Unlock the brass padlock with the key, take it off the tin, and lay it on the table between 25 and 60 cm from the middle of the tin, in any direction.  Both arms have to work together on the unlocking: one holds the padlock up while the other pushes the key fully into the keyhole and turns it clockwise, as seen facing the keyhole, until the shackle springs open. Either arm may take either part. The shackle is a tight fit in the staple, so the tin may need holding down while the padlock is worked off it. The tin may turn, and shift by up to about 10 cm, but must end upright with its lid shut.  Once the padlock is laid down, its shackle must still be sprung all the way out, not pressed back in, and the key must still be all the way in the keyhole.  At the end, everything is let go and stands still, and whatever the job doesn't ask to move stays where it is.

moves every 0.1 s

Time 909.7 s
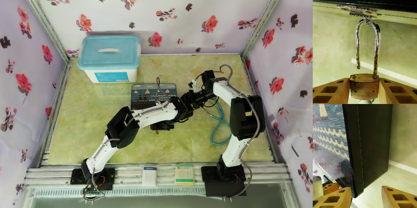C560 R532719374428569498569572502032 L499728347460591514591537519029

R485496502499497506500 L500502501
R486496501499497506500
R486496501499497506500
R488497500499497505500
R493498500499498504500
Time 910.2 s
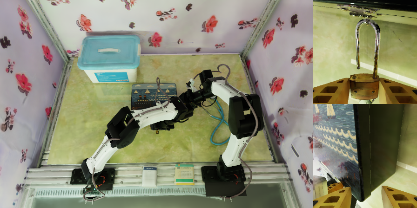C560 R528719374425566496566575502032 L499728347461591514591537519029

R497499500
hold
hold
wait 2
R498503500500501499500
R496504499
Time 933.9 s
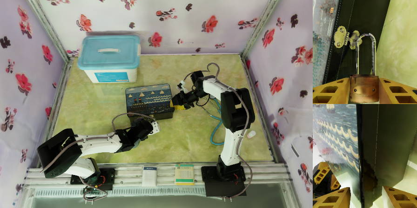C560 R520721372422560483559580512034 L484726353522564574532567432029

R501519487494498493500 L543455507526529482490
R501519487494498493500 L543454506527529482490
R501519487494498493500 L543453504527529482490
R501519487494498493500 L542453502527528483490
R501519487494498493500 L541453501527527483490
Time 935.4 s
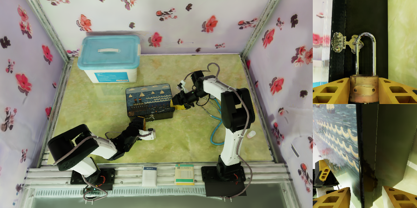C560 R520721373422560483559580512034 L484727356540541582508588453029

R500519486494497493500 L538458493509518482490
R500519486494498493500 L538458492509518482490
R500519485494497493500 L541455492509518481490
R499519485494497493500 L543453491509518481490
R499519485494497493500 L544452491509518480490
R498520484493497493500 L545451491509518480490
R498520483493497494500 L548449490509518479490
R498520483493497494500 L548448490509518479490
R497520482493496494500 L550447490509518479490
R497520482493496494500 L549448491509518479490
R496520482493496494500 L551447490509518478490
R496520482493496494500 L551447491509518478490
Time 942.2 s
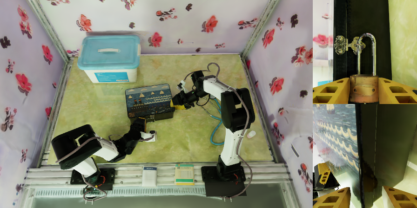C560 R520721373422560483559580513034 L485726355537537585504591459029

R496515481493496496500 L547445488511520477490
R496515481492496496500 L547446488511520477490
R496515481492496496500 L547446488511520477490
R496515482493496496500 L547446488511520477490
R496515482493496496500 L547446488511520476490
R496515482493496496500 L548445487511520476490
R496515482492496496500 L547446487511520476490
R496515481492496496500 L547446488511520476490
R496515482493496496500 L547449489512520477490
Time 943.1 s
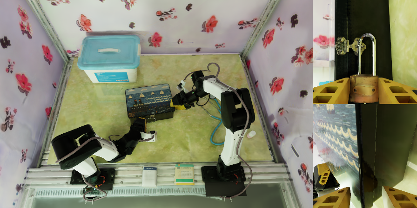C560 R520721373422560483559580513034 L485725355537536585504591459029

R496515482493496496500 L547452489512520478490
R496515481492496496500 L547454490512520478490
R495515481492496496500 L546456491512520479490
R495515481492496496500 L545456490511520479490
R494515480492496496500 L545457490510520480490
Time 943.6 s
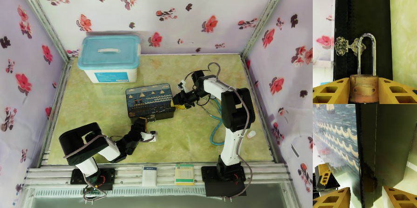C560 R521721373422561484559579513034 L486726356538533587505593463029

R494515479492496496500 L544458491510520481490
R494515479492495496500 L543458491509520481490
R494515479492495496500 L543458491509520481490
R493515479492495497500 L543458490509520482490
R493515479492495497500 L543457490509520482490
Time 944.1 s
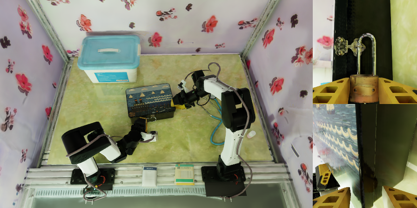C560 R521721373422561484559579513034 L486726356538532587506593463029

R493515479492495497500 L543457490509520482490
R493515479492495497500 L543457490508520482490
R493515479492495497500 L543457490508520482490
R493515479492495497500 L543458490508520482490
R493515479492495497500 L543458490508520482490
R493515479492495497500 L543457490508520482490
R493515478492495497500 L545454489509519481490
R492516478492495497500 L547451489509518480490
R492516477491495497500 L547448488509518479490
R491516477491495497500 L548445486509517479490
R491516477491495497500 L548446487508518479490
R491516477491495497500 L547446488508518479490
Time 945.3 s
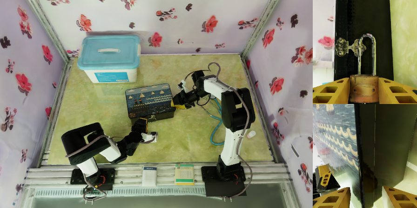C560 R521721373422561484559579513034 L486726355538532587505593464029

R491516477491495497500 L547446490508517479490
R491516476491495497500 L548446490508517478490
R491516476491495497500 L547450491508517479490
R491516476491495497500 L547453492508517479490
R491516476491495497500 L546457495508517480490
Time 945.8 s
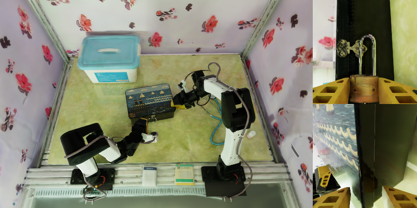C560 R521721373422561484559579513034 L487725355538531587505593464029

R491516476491495497500 L545462498508516481490
R491516476491495497500 L545462499508516481490
R491516476491495497500 L545462499508517481490
R490516476491495497500 L546459496507517481490
R490516476491495497500 L547456494507517481490
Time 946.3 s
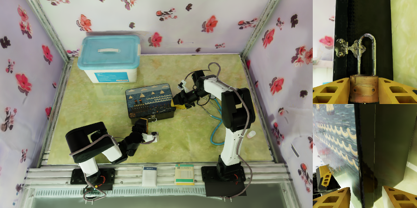C560 R521721373422561484559579513034 L487726355537530588506594465029

R490516476491495497500 L547452492507518481490
R490516476491495497500 L548447490507518480490
R490516476491495497500 L549446489507518480490
R490516476491495497500 L548446489507518480490
R490516476491495497500 L548447490507518479490
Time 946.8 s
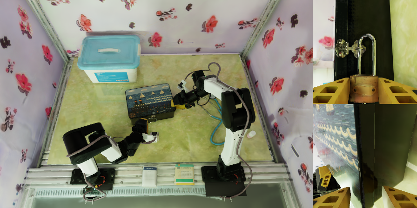C560 R521721373422561484559579513034 L487726355537531588505593465029

R490516476491495497500 L548445490507518478490
R490516476491495497500 L548446490507518478490
R490516476491495497500 L548446490507518478490
R490516476491495497500 L548447491508517477490
R490516476491495497500 L548450492508517478490
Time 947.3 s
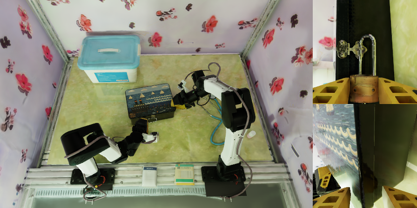C560 R521721373422561484559579513034 L487725355537532587504593464029

R490516476491495497500 L548453493508517478490
R490516476491495497500 L547456494508517479490
R490516476491495497500 L547458496508517479490
R490516476491495497500 L546460497508517480490
R490516476491495497500 L546460497507517480490
R490516475491495497500 L546461498507517481490
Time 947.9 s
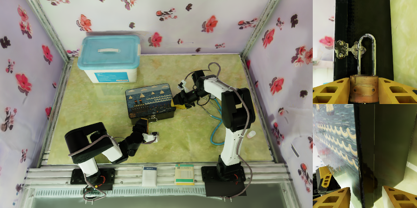C560 R521721373422561484559579513034 L487726355537530588505594465029

R490516475491495497500 L545462499507517481490
R490516475491495497500 L545461499507518481490
R490516475491495497500 L545461498507518482490
R490516475491494497500 L545460498507518482490
R490516475491494497500 L545460498507518482490
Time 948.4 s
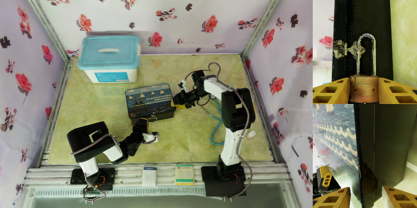C560 R521721373422561484559579513034 L487726356537530588506594466029

R490516475491494497500 L545460497507518482490
R490516475491495497500 L545460497507517482490
R490516475491495497500 L545459497507517482490
R490516475491494497500 L545459497507517482490
R490516475491494497500 L545459497507517482490
R490516475490494497500 L543452498509515480490
R489516474490494497500 L541445500510513478490
R489516474490494497500 L539443499510512479490
R489517474490494497500 L538442498510511480490
R489517474490494497500 L538440498510511479490
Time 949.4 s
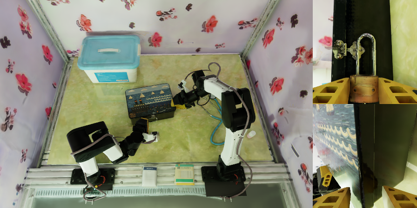C560 R521721373422561484559579513034 L487726356537531588505594465029

R489517473490494497500 L539438497510511478490
R489516473490494497500 L539438498511511478490
R489517473490494497500 L538439498511511477490
R489517474490494497500 L539439499511511477490
R489517474490494497500 L539439499511511476490
R489517474490494497500 L542439499511513475490
R489517474490494497500 L542439499511513475490
R489517474490494497500 L542439499511513476490
R489517474490494497500 L542439499511513476490
R489517474490494497500 L542439499511513475490
R489517474490494497500 L542439499511513475490
R489517474490494497500 L542439499511513475490
R489517474490494497500 L542439499511513475490
R489517474490494497500 L542439499511513475490
R489517474490494497500 L542439499511513476490
R489517474490494497500 L542439499511513476490
R489517474490494497500 L542439499511513475490
R489517474490494497500 L542439499511513475490
R489517473490494497500 L542439499511513475490
R500500500500500500500 L500500500500500500490
hold
R499500499 L501498499
R500499499 L501498499
R500498499 L501498499
R501498499 L501498499
R501498499 L501498499
R498500494498498500500 L510491498501505496490
R496502490496497500500 L517486497502508493490
R495503488496497500500 L519484497502509492490
R493505485494496500500 L525482495502511490490
R492506482493496500500 L530480494502513489490
R490508479492495500500 L533479493501515488490
R490508479492495500500 L534479493501515488490
R489509476491494500500 L536478492501516487490
R488510474490494500500 L538477491501517486490
R486511472489493500500 L541477490501519486490
R485512470489493500500 L543476489501520485490
R485512469488493500500 L544476489501520485490
R485512469488493500500 L545475489501520485490
R485512469488493500500 L546475488501521485490
R485512469488493500500 L546475488501521485490
R485512469488493500500 L546475488501521485490
R485512469488493500500 L546475488501521485490
R485512469488493500500 L546475488501521485490
R485512469488493500500 L546475488501521485490
R485512469488493500500 L546475488501521485490
R485512469488493500500 L546475488501521485490
R485512469488493500500 L546475488501521485490
R485513468488493500500 L546475490501520484490
R484513467488493500500 L545474492501519484490
R483513466487492500500 L548475491501520484490
R483513466487492500500 L550476489501522484490
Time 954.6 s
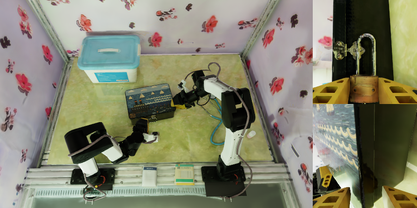C560 R521721373422561484559579514034 L488726355536531588504593465029

R483513466487492500500 L550476489501522484490
R482513465487492500500 L551476488500522484490
R482514464487492500500 L552477487500523484490
R482514464486492500500 L552477487500523485490
R482514464487492500500 L552476487500523485490
